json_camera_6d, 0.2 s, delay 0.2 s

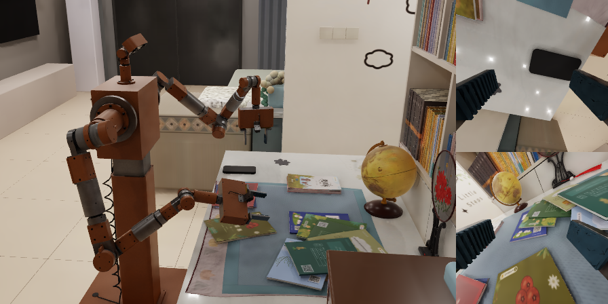R 126 191 1686, 95 17 28, 5 76 -65, 88. L 129 -52 2253, 1 94 34, -99 6 -14, 88. Base. Head 0 52. Camera 877, 0 -94 -34
{"right": {"position": [0.126, 0.191, 1.686], "rotation": [0.318, -0.631, -0.708, 0.054, 0.757, -0.651], "gripper": 0.088}, "left": {"position": [0.129, -0.052, 2.253], "rotation": [0.148, 0.337, -0.930, -0.989, 0.056, -0.137], "gripper": 0.088}, "base": [0.000, 0.000, 0.000], "head": [0.000, 0.908]}

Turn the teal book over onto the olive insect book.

{"right": {"position": [0.139, 0.206, 1.652], "rotation": [0.232, -0.348, -0.908, -0.104, 0.920, -0.379], "gripper": 0.088}, "left": {"position": [0.129, -0.052, 2.253], "rotation": [0.150, 0.336, -0.930, -0.989, 0.056, -0.139], "gripper": 0.088}, "base": [0.000, 0.000, 0.000], "head": [0.000, 0.905]}
